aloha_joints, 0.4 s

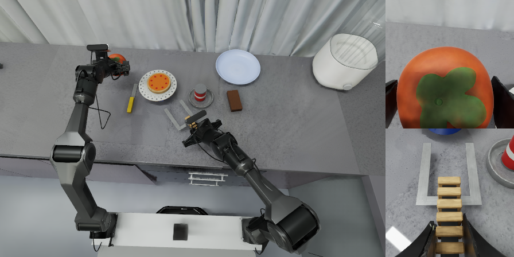R joints 34 87 -64 3 26 -2, 341 -47 94, 56 40 -72, 58 -81 0, 22. L joints 0 119 -118 -3 42 -1, 592 288 152, 76 0 -65, 0 -100 0, 87. Camera 22 -46 798, 41 1 -91, 4 -100 1
[0.005, 2.077, -2.067, -0.056, 0.727, -0.010, 0.89, 0.591, 1.520, -1.116, 0.045, 0.460, -0.027, 0.22]

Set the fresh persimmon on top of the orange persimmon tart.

[-0.163, 2.031, -2.055, -0.062, 0.758, 0.000, 0.61, 0.607, 1.573, -0.909, 0.104, 0.202, -0.084, 0.46]
